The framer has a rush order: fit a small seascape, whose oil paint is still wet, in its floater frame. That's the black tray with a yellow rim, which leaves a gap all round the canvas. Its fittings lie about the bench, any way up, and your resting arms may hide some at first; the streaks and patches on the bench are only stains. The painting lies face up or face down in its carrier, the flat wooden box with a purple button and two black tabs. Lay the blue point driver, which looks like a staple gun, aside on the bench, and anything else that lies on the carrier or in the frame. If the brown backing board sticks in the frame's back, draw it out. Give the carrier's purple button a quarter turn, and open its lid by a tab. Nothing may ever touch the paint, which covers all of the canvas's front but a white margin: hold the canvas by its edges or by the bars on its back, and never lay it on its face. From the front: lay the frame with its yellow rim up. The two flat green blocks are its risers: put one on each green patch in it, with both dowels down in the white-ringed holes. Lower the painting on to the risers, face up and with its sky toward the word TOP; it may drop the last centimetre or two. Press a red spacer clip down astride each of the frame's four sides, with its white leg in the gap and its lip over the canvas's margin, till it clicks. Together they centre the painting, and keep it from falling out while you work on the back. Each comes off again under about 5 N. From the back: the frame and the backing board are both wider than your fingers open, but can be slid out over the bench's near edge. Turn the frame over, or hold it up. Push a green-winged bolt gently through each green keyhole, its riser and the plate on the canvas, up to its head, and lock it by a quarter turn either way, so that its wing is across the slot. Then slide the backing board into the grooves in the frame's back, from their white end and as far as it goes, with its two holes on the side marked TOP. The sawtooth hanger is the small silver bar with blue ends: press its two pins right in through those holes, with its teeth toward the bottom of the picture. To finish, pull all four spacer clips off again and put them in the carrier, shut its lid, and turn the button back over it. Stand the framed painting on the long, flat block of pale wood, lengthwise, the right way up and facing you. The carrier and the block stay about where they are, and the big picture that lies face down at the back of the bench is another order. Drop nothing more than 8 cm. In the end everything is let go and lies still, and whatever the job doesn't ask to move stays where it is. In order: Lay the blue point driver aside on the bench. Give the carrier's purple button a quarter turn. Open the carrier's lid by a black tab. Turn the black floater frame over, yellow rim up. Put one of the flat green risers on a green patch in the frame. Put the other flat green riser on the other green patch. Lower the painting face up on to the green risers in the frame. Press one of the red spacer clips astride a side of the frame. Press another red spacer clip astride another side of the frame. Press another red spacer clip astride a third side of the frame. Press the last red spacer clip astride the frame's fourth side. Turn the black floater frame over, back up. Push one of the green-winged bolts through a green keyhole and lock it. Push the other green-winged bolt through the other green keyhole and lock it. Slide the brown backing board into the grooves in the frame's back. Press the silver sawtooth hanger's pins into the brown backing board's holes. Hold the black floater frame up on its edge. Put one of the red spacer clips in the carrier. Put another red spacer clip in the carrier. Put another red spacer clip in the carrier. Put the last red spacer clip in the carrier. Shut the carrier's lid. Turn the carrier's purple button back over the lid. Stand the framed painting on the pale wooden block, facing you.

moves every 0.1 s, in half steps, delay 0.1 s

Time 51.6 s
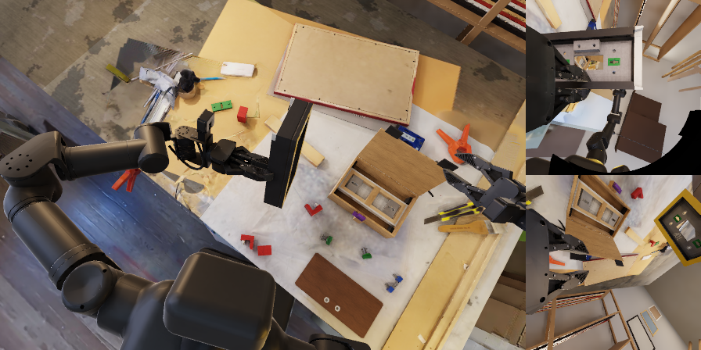C574 R616676313461554575533433566042e602634193 L508674302593492464464464414018e372657291

R325546506489476549500e503516512
R302542492486474559500e503520514
R293536478484474567500e503522514
R292526465478476573500e503526514
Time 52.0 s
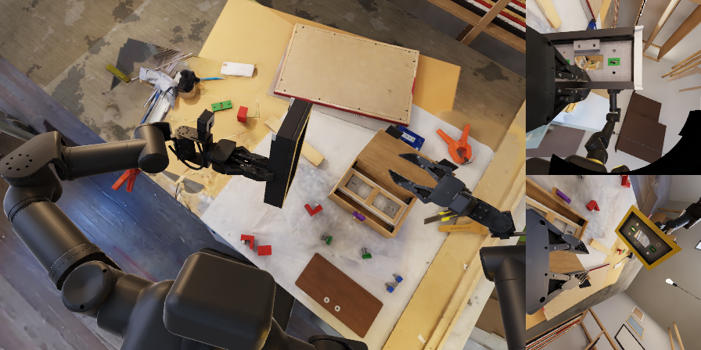C574 R583681313434539564544452575042e602637195 L508674302593492464464464414018e372657291

R302514454473478577500e503528514
R321500447469480576500e501528512
R345492445468484572500e501528510
R369484448468488568500e502526508
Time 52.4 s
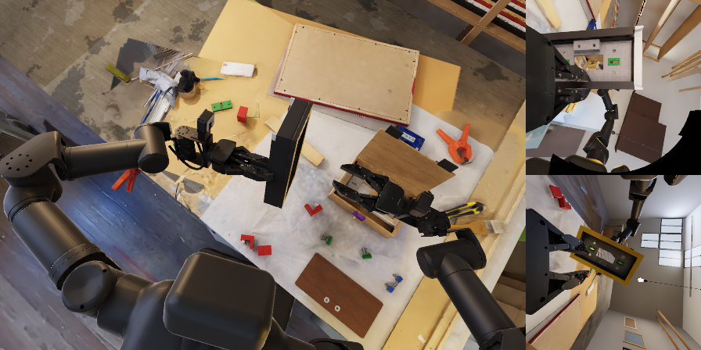C574 R541680303412501548548499588042e603642198 L508674302593492464464464414018e372657291

R395484452468490560500e500524506
R420484461473492550500e500520504
R446486473478494537500e500516504
R467492482487496521500e500508502
